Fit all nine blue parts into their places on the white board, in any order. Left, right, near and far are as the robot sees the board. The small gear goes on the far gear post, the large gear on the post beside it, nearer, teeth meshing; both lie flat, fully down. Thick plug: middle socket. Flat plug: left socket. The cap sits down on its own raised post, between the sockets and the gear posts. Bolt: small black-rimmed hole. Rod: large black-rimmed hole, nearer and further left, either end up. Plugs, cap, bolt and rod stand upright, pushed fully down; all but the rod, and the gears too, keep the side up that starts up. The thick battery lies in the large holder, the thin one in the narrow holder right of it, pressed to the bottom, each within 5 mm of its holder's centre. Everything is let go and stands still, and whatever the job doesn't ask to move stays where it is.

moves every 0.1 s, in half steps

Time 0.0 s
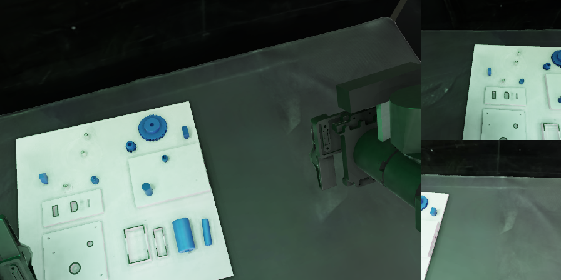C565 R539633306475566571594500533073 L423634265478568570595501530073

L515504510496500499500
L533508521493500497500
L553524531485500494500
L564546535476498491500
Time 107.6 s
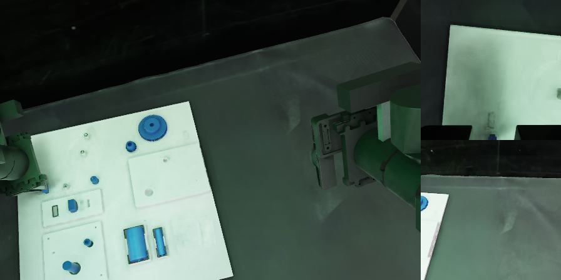C565 R539633306475565571594500533073 L409683306494594533594495533006

L526440476510512478494
L530448471509512476494
L531456469507512475494
L535462464507514475494
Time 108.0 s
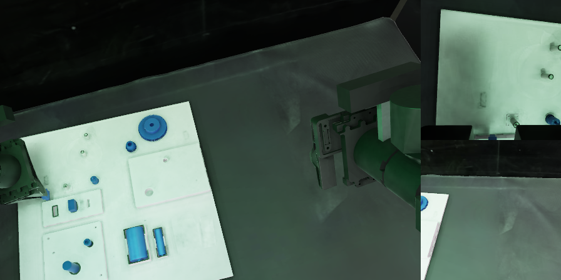C565 R539633306475565571594500533073 L412679301507594533594482530006

L535462464507514477494
L532464465508512479494
L531466469511510483494
L526472476511508489494
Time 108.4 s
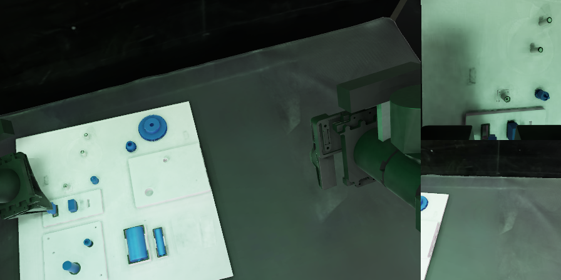C565 R539633306475565571594500533073 L416678294518593531592473527006

L521478484511506493494
L510482495511506498494
L504486500509504499494
L499486504509504499494
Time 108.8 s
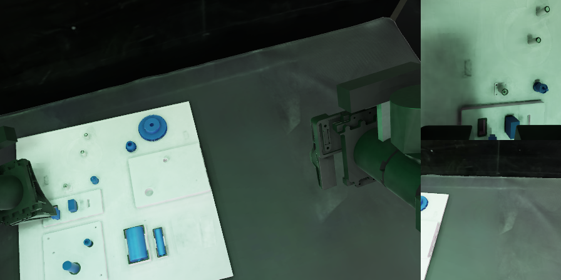C565 R539633306475565571594500533073 L418680292520593532592471526006

L498486506509504499494
L494490504509504499494
L495496502509504499494
L496496500507502498494
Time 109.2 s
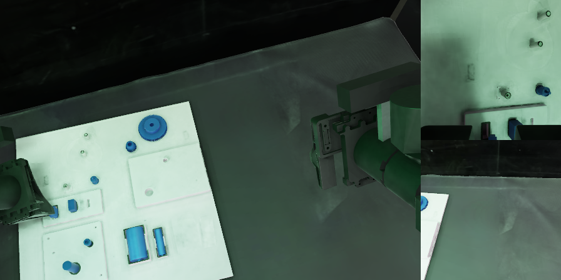C565 R539633306475565571594500533073 L416680293520592534592471525006

L501494498
L502488501504504500494
L504488501504504500494
L503488503504504500494
L503486503505502498494
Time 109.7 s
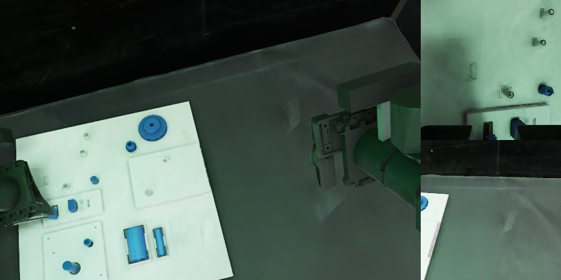C565 R539633306475565571594500533073 L416681293520592534592471525006

L503488503
L504488501
L502488501
L500490500
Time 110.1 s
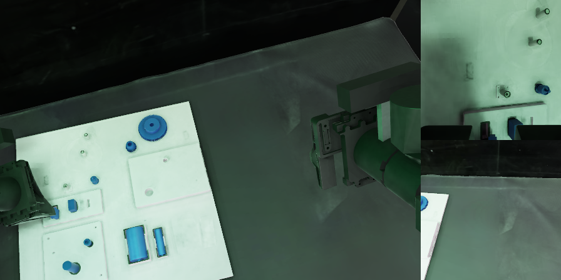C565 R539633306475565571594500533073 L417680293522591534592469524006

L497490501
L497492501
hold
hold
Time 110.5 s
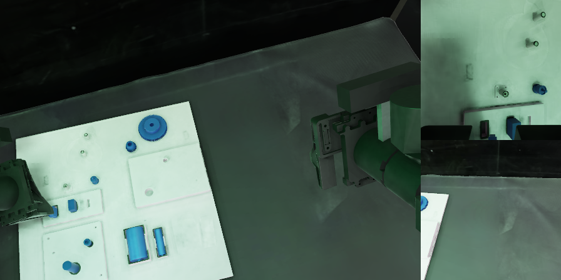C565 R539633306475565571594500533073 L416679293521591536592469523006

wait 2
L497506501
L496512500499502502494
L496518500
L496524499
L497520497
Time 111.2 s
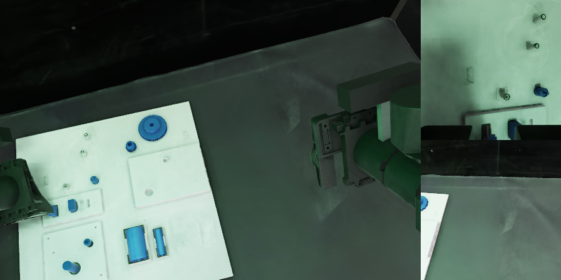C565 R539633306475565571594500533073 L416680294521591537593470522006

L497522497
L497524497
L497526497
L500526496
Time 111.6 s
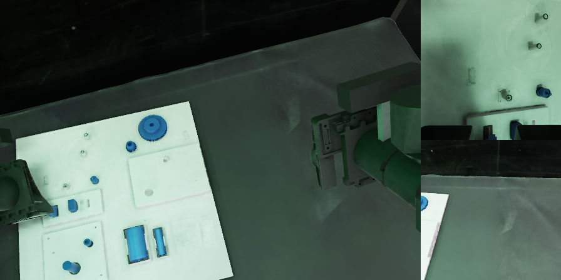C565 R539633306475565571594500533073 L415681294520591537593470522006

L500524496
L500522496
L500522496
L500520496
L500520496
L500520496
L500520496
L500520496
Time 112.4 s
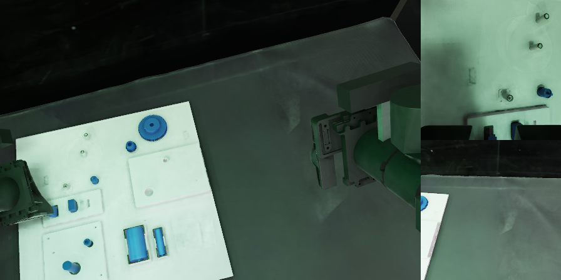C565 R539633306475565571594500533073 L415681294520591537593470522006

L501520496
L501516498
L501510498
L501510498
L501510498
L501508498
L501508498
L501508498
L498510499
L496510499
L494512500
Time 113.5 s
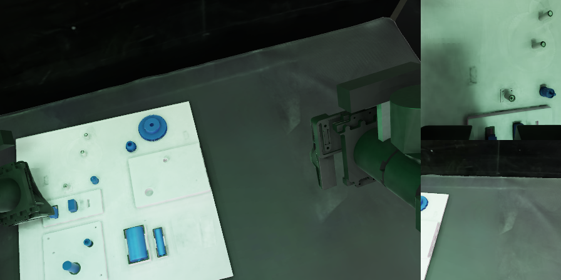C565 R539633306475565571594500533073 L415682293521591536593470522006

L491512501
L490512505
L487512506
L486512508
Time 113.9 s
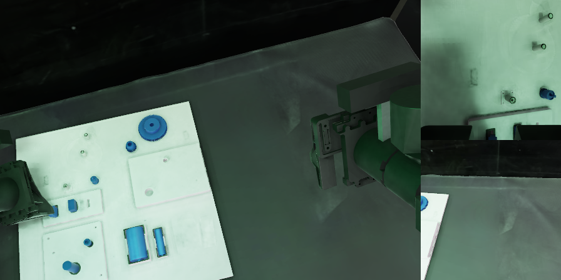C565 R539633306475565571594500533073 L415682294522590537592468522006

L489512507
L489512507
L492512505
L492512505
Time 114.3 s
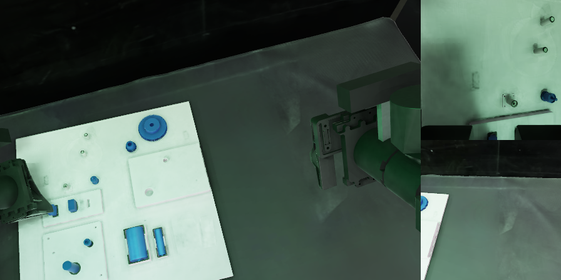C565 R539633306475565571594500533073 L414683295522590537592468522006

L492512503
L494508504
L494508504
L495506502
L495506502
L495506502
L495506502
L496508500499500508494
L498508499501498515494
L499508497500498522494
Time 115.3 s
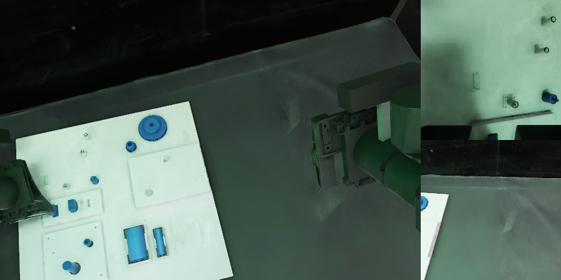C565 R539633306475565571594500533073 L414683295522590538592468522006

L496508494500496528494
L498508493498496533494
L499508491497496535494
L499508491497496535494
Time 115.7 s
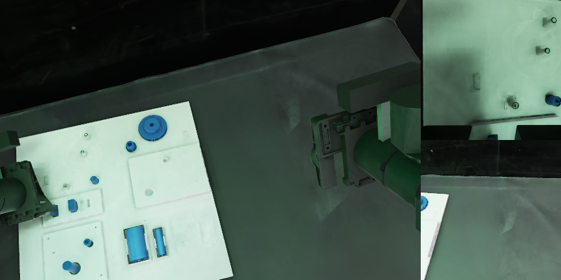C565 R539633306475565571594500533073 L415684295510591541595479523006

L499508491498496533494
L499508491497496531494
L499506491498496529494
L498502493498496527494
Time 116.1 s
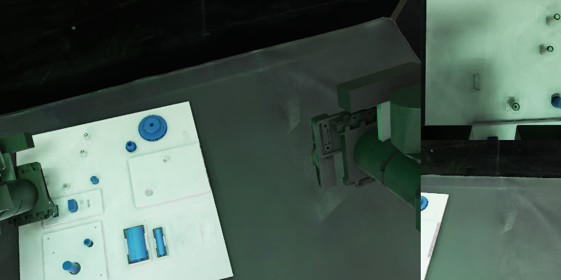C565 R539633306475565571594500533073 L415685295498591542597492523006

L501502492497496525494
L499500491497496518494
L499500491498496512494
L499500491497496507494
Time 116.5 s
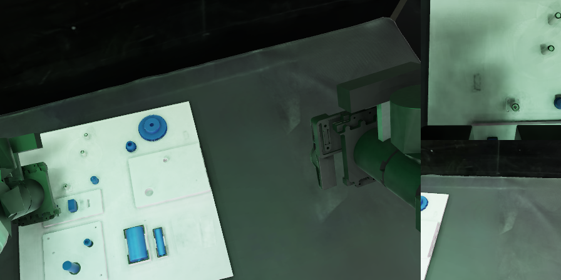C565 R539633306475565571594500533073 L415685295492590542597498523006

L498500493498498506494
L499500491498498506494
L498500493498498506494
L498500493498498506494
L498500493498498506494
L500500496499498504507
L500498500500500500500
L500498500500500500515
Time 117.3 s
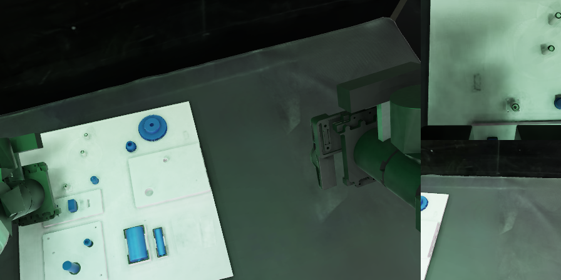C565 R539633306475565571594500533073 L415685295491590542597499523009

L502498501500500500515
L504496501502502501510
L496496500
L496496500
L496496500
L496488500
L496478500
L496468500
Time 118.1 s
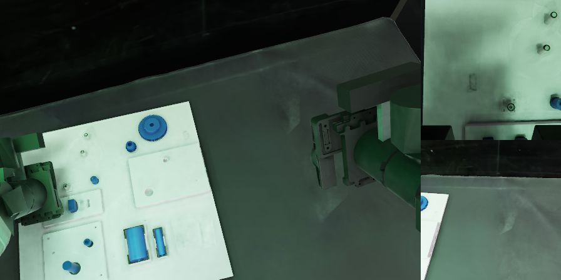C565 R539633306475565571594500533073 L417685295493591542597498523022

L496458500
L500436506500502504508
L504416517501504503508
L525400548505508504505
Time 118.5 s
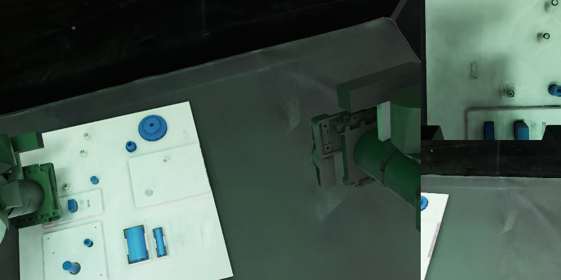C565 R539633306475565571594500533073 L417681293494593535597498522030

L547398569505512504500
L564432569505514504500
L567466560505514504500
L554486539502508501500
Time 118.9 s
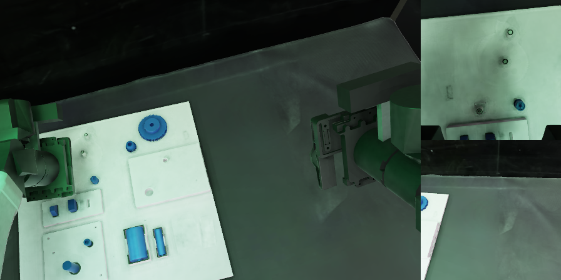C565 R539633306475565571594500533073 L425675301495594534599500514030

L538486529
L526476527504500501500
L523470524508500501500
L523470524510500502500
